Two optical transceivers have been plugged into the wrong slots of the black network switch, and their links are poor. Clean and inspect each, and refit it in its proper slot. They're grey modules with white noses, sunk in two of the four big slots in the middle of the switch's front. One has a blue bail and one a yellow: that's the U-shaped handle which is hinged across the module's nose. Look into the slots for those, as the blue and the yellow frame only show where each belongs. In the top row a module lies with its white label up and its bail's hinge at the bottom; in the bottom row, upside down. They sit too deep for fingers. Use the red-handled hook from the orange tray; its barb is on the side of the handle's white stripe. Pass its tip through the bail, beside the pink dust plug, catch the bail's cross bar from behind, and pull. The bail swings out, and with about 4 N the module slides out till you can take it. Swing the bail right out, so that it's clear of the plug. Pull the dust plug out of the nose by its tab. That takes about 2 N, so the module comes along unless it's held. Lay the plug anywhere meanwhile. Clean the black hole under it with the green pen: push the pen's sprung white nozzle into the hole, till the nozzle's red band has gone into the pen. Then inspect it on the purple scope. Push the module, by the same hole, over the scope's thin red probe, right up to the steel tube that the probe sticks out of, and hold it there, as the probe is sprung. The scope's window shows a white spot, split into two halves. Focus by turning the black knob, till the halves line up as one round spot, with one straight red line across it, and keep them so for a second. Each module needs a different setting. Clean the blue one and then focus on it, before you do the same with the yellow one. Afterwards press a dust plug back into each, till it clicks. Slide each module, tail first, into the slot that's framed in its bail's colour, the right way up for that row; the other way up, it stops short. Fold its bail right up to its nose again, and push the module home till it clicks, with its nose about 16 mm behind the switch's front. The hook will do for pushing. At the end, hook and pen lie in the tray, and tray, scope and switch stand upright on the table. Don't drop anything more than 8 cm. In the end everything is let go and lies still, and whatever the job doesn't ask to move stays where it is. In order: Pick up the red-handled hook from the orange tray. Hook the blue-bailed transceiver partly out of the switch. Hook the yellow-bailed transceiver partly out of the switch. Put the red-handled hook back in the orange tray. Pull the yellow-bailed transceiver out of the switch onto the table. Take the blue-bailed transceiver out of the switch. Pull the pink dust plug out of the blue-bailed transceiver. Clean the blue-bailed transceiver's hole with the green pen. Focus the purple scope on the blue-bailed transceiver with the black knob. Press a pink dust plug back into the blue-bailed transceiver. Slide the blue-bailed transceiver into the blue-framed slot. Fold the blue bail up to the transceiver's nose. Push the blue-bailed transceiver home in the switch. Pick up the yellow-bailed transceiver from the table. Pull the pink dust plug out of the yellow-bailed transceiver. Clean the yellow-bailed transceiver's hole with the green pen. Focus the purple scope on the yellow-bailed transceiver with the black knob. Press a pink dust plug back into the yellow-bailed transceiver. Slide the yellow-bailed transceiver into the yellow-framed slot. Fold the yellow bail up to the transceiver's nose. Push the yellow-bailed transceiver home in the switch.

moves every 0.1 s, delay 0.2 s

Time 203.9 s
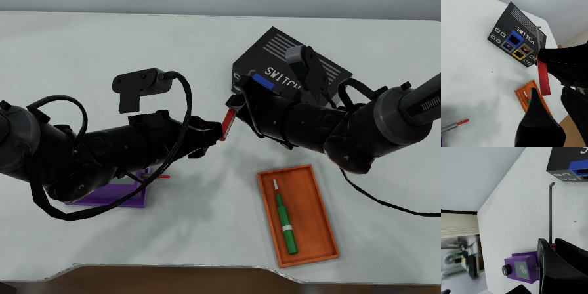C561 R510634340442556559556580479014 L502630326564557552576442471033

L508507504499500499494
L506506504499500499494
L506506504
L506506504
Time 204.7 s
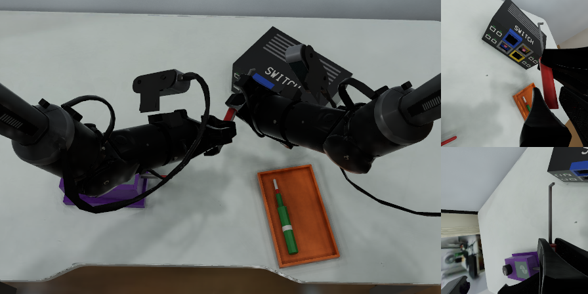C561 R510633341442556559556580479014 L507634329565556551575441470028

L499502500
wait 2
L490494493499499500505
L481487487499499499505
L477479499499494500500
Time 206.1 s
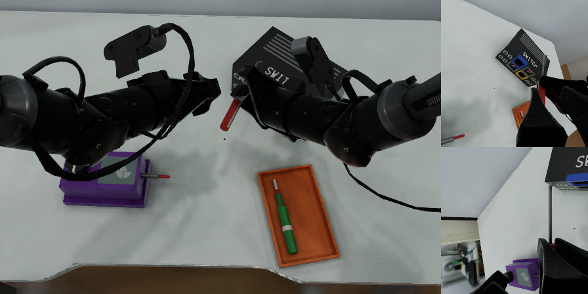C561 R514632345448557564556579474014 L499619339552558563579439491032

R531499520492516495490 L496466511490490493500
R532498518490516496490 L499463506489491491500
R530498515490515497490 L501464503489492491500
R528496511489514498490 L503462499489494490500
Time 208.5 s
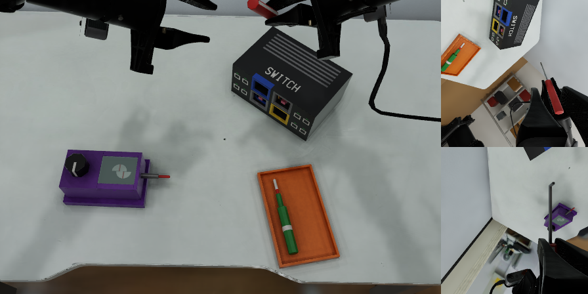C561 R518598350428564528510549413014 L500593343576558530515439578032

R486510509498498514490 L498491501492499488500
R487510510499499514490 L498490502492499488500
R490508507499499511490 L499492501493500490500
R493503502499498508490 L503495501495500492500
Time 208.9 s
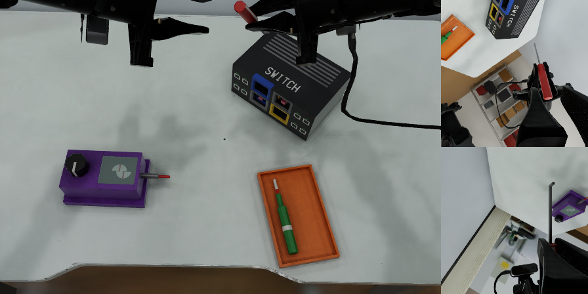C561 R513603354419553527503550413014 L499591345581551529504446584032

R496500499498498505490 L506498500496501494500
R497499497498498504490 L508499500497501495500
R497500497497498503490 L509499499498502495500
R497500497497498503490 L511499499498502495500
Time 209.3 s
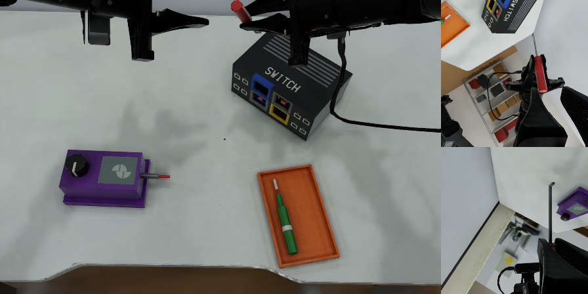C561 R513604355418550528502550414014 L500591346583548529500449586032

R497500497497498503490 L512499499498502496500
R497501496497498503490 L510498497499502497500
R497501496497498503490 L506498496499502497500
R497502496497498503490 L504498497499502498500
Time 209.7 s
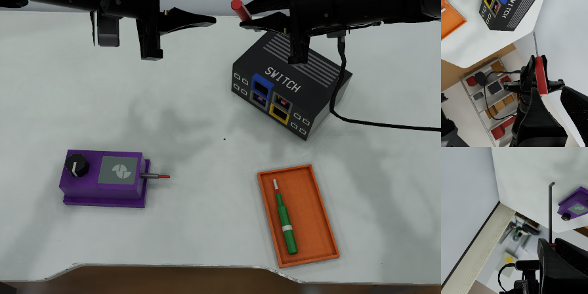C561 R513604355418550528502551414014 L503591347584546528498450586032

R498502496497498503490 L502498497
R498502496497498503490 L502498496
R497501496497498503490 L502498496
R497501496497498503490 L502498496
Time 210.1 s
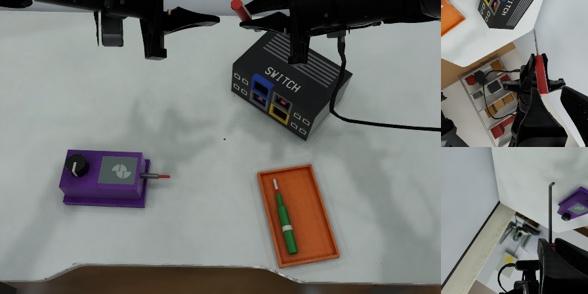C561 R512604355418550528502551414014 L503591347584545528498450586032

R497501496497498503490 L502498496
R497501496497497503490 L502499496
R497501496497498503490 L502499496
R498501497498498502490 L502499496
R499501497498499502490 L502499496
R499500497498499502490 L502499496
R499501497498499502490 L502499496
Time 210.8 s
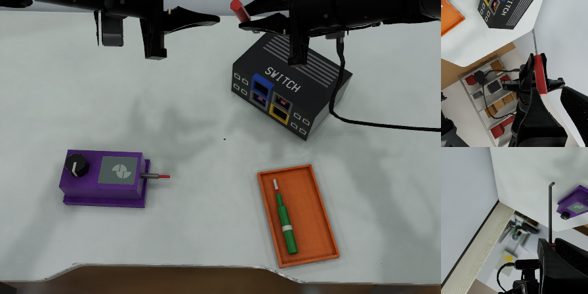C561 R512604355417549527502550413014 L503591347585545528498450587032

R499501497498499502490 L502498496
R499501497498499502490 L501499496
R499501497498499502490 L501499497
R499501497
R499501497
R499502498
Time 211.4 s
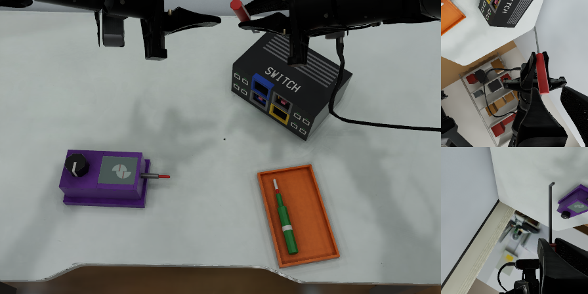C561 R512603355417549526501550413014 L503591347585545527498450587032

R500502498
R500502499
R500502498
R500502498
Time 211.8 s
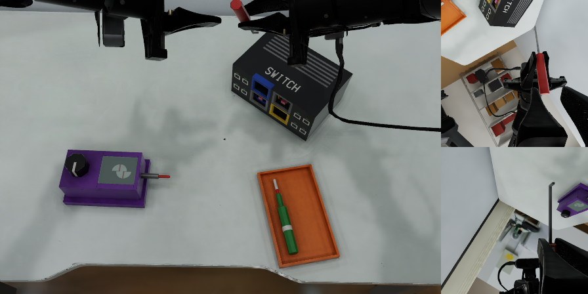C561 R512603355416548526501549413014 L503591346585545527499450587032

R499501499
R499501498
R500502498 L506503503500501499500
R500502498 L511505505501501497500
R500501498 L514505506501501497500
R499501498 L514504505501501497500
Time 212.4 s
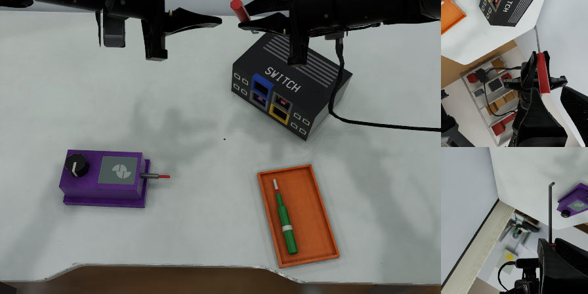C561 R512603355416548526501549413014 L505592347586544526499451587032

R500502498 L512502505501501498494
R500502499 L510502505501501498494
R500502498 L510502505
R499501498 L510502505
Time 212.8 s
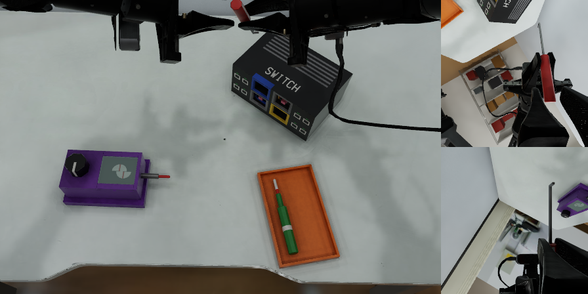C561 R512603355416548526501549413014 L508593348587542525499451587027

R499501498 L510502504
R499501498 L507501504
R500501498 L504501504
R500501498 L502500504
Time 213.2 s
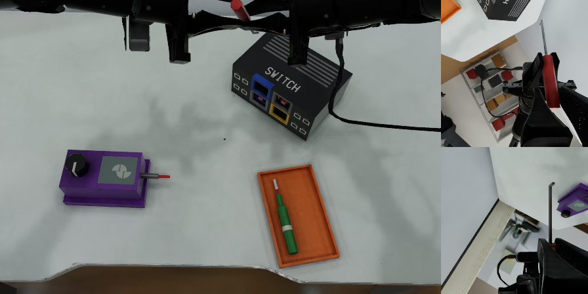C561 R512604355416548526501549413014 L511594348588541523499452588027

R500501499 L501500504
R500502499 L501500504
L501500504
L500500504
L500500503
hold
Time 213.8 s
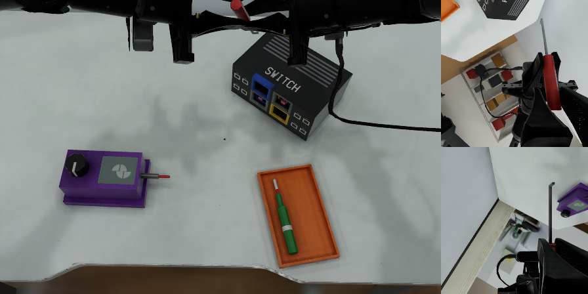C561 R512604355416548526501549413014 L512594349588541524499451587027

hold
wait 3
L500500500501499500474
L500500500501499500474
L499500500500500500487
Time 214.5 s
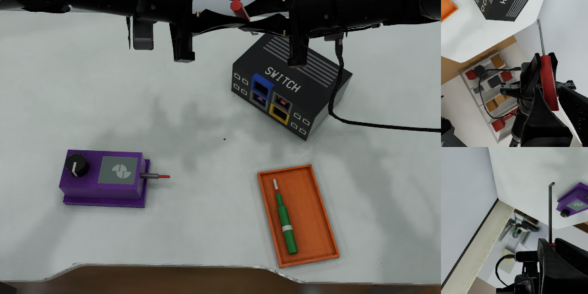C561 R512604355416548526501549413014 L512594349588541525499450587014

L499500500500500500488
L499500500500500500488
L499500500500500500488
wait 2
R499500499500500500521
R499500499500500500521
R500500500500500500517
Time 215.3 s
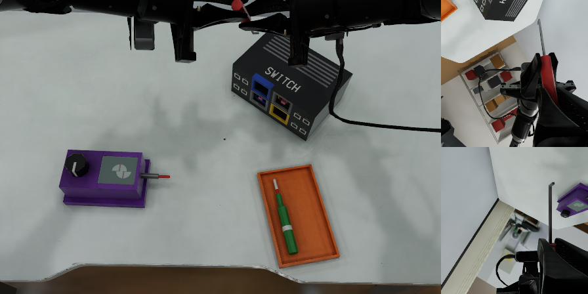C561 R512604355416548526502549413017 L512594349588541525498450587013

hold
hold
hold
hold
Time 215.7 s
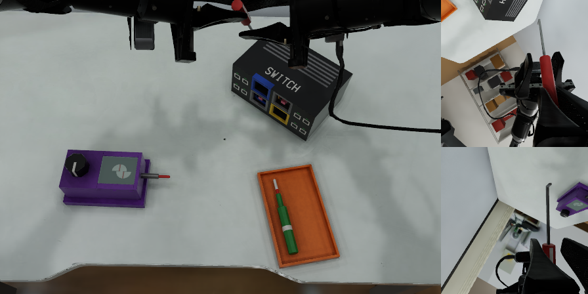C561 R512604354416548525501548412033 L512594349588541525499450587013

R507495498
R514491496
R521487494
R524484493
R517501492498501495500 L500511496502502506490
R508520491495502491500 L501522491503504511490
R504535490492503487500 L501530488505507515490
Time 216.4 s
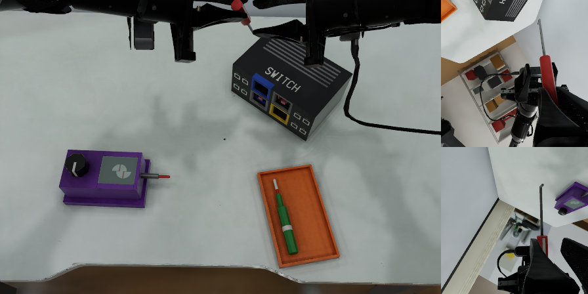C561 R518601353416548525501547412033 L512594349588541525499450586013

R505543491492505484500 L502534485506508517490
R504542492493505485500 L502531486506508515490
R506544492493505484500 L502531487507508515490
R508546491494505483500 L501530488507509515490
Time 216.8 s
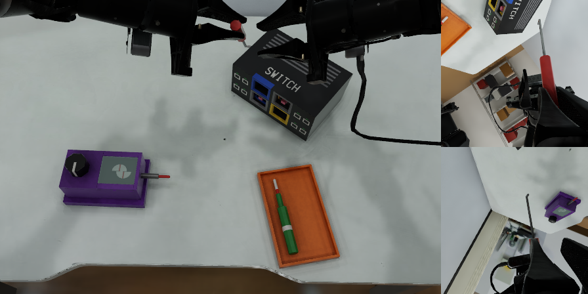C561 R519612349424561522503538408033 L511603346582553522513446583013

R509543491495505484500 L501528489507509514490
R511543490496505483500 L500528489508509514490
R513543489497505482500 L499528488508510515490
R513539490498505483500 L499525489508509514490
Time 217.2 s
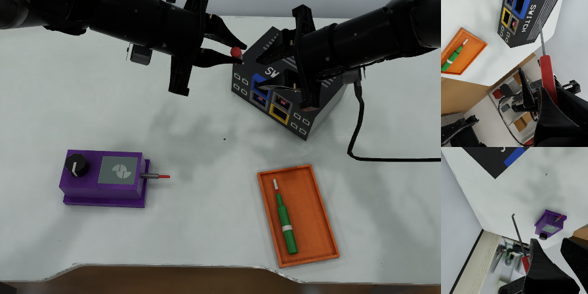C561 R520625345435573520504530405033 L511610343576562519528443577013

R515540489499505482500 L499525490508510514490
R517541489500505481500 L498525491509510514490
R516535491501504483500 L498522492509509513490
R518536491503503482500 L498522492510510513490
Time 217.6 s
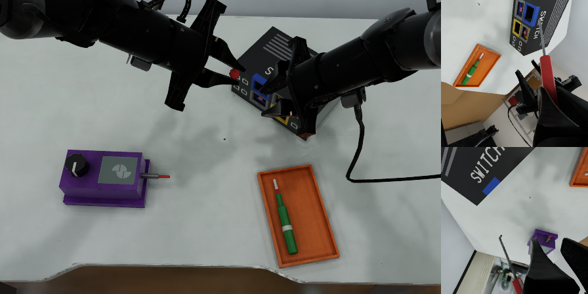C561 R523637339450584519505525403033 L511617339569571517543441569013

R520536490504503480500 L498523492511512514490
R517529492505503483500 L498519494509510512490
R517528492508502483500 L498519494510511512490
R518529492511500482500 L498520494512513513490
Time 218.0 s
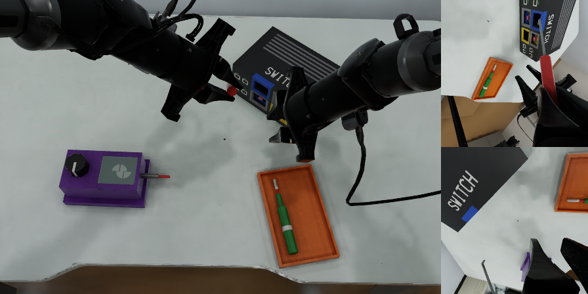C561 R528649334467592520507524403033 L510623337561577517558442557013

R516528491515499481500 L498522495514515515490
R514525491518497482500 L498523496515516516490
R505516493521495487500 L497523498516516515490
R496510494524492492500 L496523500517516515490
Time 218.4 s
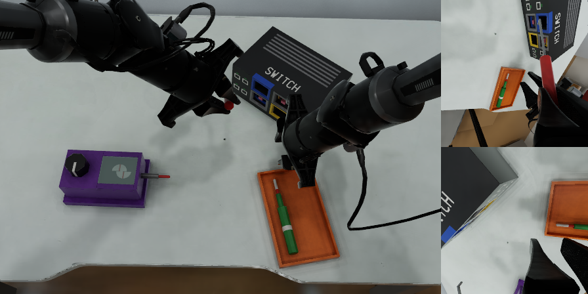C561 R533659329488594532514534407033 L508630335551584520574445538013

R487503494522489498500 L494525504517516514490
R482498493520488502500 L493526507517515514490
R485496497514492503500 L490529510518515514490
R490496501509495502500 L488530512519514514490
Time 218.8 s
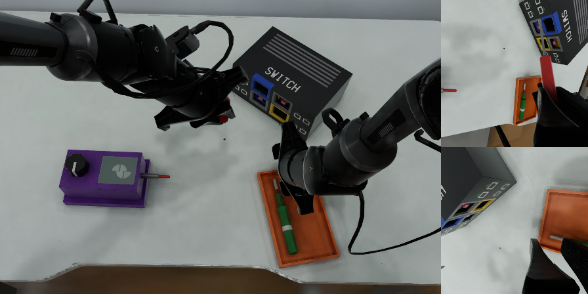C561 R532661325489587548524549416033 L506637336544586525585451519014

R495496503505497501500 L485531513519515514490
R498497503503498500500 L484532515519515514490
R498497502503498500500 L486530513519516513490
R498497502503498500500 L487529512519516512490
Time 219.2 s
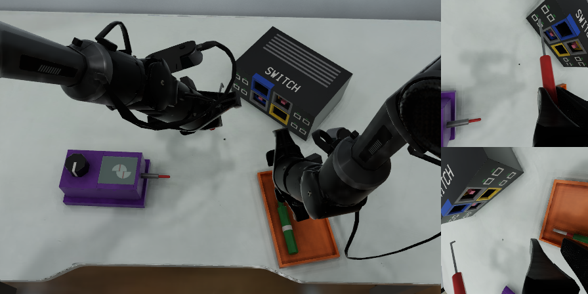C561 R530661325486584552525554419033 L501648339535587535593463498014

R498497502503498500500 L490526509519517511490
R498497503503498500500 L492524508518517510490
R498497503503498500500 L495522505518518509490
R499498503 L497521502517519508490
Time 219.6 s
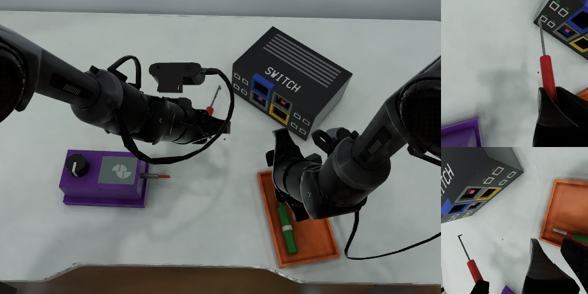C561 R529661325486584552526554420033 L497658342531584544594478476014

R499498502 L499520498517520506490
R499498502 L502519495516521505490
R499498502 L507517494515521504490
R499498502 L511514495514520503490
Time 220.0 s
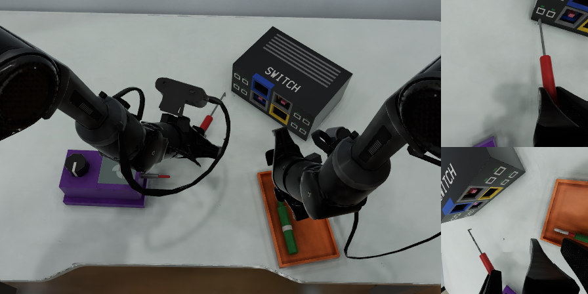C561 R529661325486584553526554420033 L495665341534579551588491454014

R499499501 L510508497511515501490
L511503502507509500490
L511499506504505499490
L511498508503503499490
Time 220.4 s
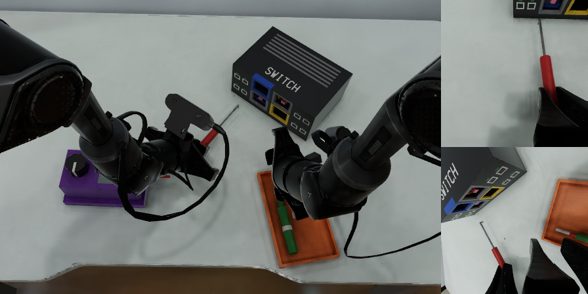C561 R529660326486583554526555421033 L497670339541575552579500439014

L511497508502502499490
L510499507
L511500505
L511500505
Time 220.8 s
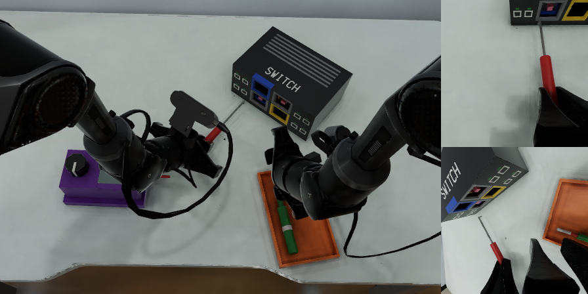C561 R529660326485583554526556421033 L499669342542574553579500438014

L509500503
L508500500
L507500499
L506500498
